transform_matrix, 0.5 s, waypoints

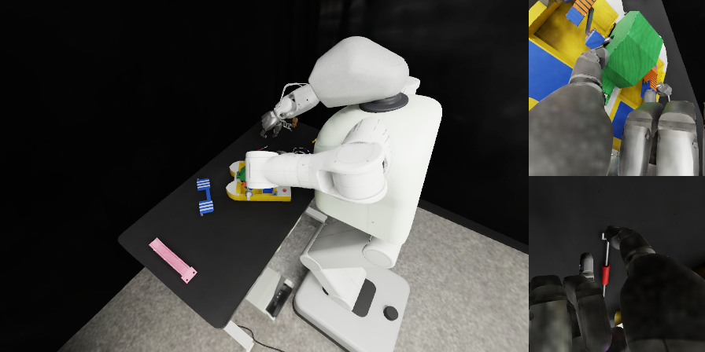R 545 -295 69, 12 -23 -97, -86 -50 1, 29, tips -46 -77 197, -45 -116 198, -24 -79 96, -4 -83 91, 16 -88 80. L 420 -16 103, 80 51 -32, 53 -85 -4, 66, tips -52 57 200, -52 135 200, -25 76 100, -5 79 94, 14 83 85. Camera -22 656 935, 36 -57 -74, -84 -54 0
right matrix: 0.489 -0.863 0.123 0.545 -0.832 -0.504 -0.230 -0.295 0.261 0.010 -0.965 0.069; gripper: 0.029; thumb: -0.046 -0.077 0.197; index: -0.045 -0.116 0.198; middle: -0.024 -0.079 0.096; ring: -0.004 -0.083 0.091; little: 0.016 -0.088 0.080
left matrix: 0.292 0.528 0.798 0.420 0.138 -0.849 0.511 -0.016 0.946 -0.039 -0.321 0.103; gripper: 0.066; thumb: -0.052 0.057 0.200; index: -0.052 0.135 0.200; middle: -0.025 0.076 0.100; ring: -0.005 0.079 0.094; little: 0.014 0.083 0.085

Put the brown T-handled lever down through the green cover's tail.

right matrix: 0.536 -0.642 0.548 0.553 -0.480 -0.766 -0.429 -0.363 0.695 -0.033 -0.719 0.049; gripper: 0.030
left matrix: 0.292 0.527 0.798 0.420 0.139 -0.849 0.510 -0.016 0.946 -0.038 -0.321 0.103; gripper: 0.069; thumb: -0.052 0.058 0.200
